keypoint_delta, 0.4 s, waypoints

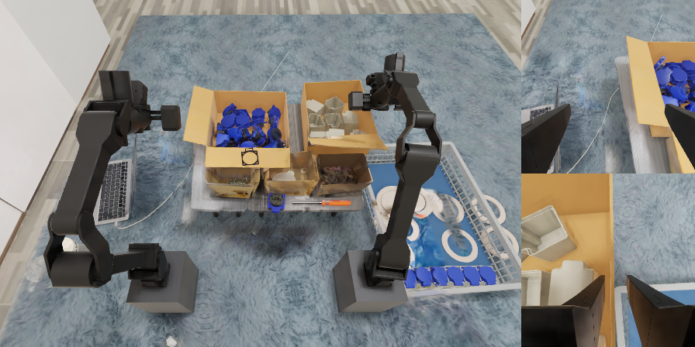R 383 714 753, -2 85 52, 100 1 2, 19. L -292 545 547, 1 64 77, 100 1 -2, 86. Camera 822, 0 84 55, 100 0 0

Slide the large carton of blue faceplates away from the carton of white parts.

R483455485493501498508501499 L500500500
